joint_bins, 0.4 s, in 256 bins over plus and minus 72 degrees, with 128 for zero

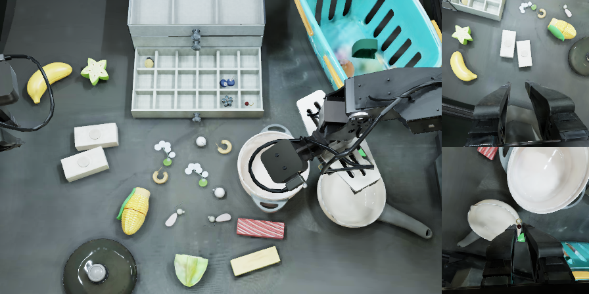R joints -4 -4 33 0 60 -31, 18 -174 88, 0 0 -100, 88 47 0, 6. L joints 5 -55 62 8 56 -16, 43 295 136, 15 -44 -88, -95 -31 -1, 20. Camera -254 -2 850, 36 -1 -93, 0 -100 1

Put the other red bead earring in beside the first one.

108 153 96 129 136 140 0 128 128 128 128 128 128 80
